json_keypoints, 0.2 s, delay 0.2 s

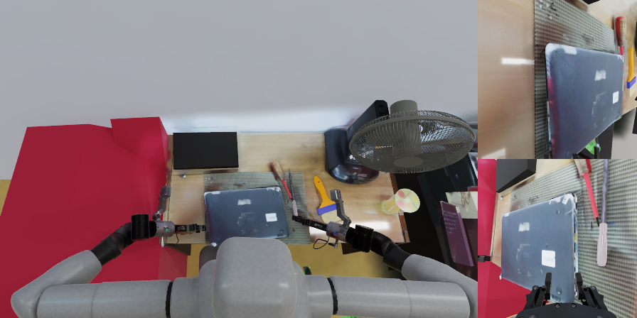R 258 -220 88, 40 68 -61, 9 -70 -71, 32. L 223 173 77, 9 -69 -72, 7 -71 70, 31. Camera 50 43 1223, 38 -3 -92, -2 -100 2
{"right": {"points": [210.5, -302.1, 161.4, 256.1, -202.3, 106.2, 260.7, -238.4, 69.2]}, "left": {"points": [212.8, 255.8, 162.9, 225.2, 154.8, 94.3, 221.5, 191.0, 59.1]}}

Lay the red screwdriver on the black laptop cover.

{"right": {"points": [259.6, -277.8, 165.9, 307.9, -183.9, 100.4, 320.8, -236.8, 65.9]}, "left": {"points": [212.9, 256.0, 162.8, 225.5, 155.4, 93.9, 221.7, 191.2, 59.1]}}
